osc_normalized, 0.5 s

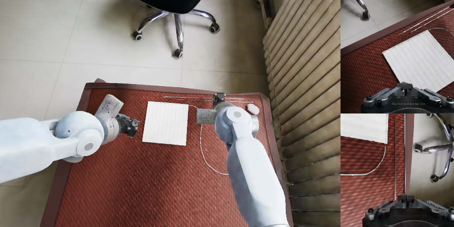R 780 -307 43, 67 2 -74, 74 3 67, 2. L 640 -33 97, 45 -26 -85, -53 -85 -2, 0. Camera 365 -164 801, 41 3 -91, 7 -100 0

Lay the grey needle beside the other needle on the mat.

[0.109, -0.217, -0.155, -0.004, -0.003, -0.029, 1.00, 0.110, -0.087, -0.072, -0.047, -0.096, 0.118, 1.00]
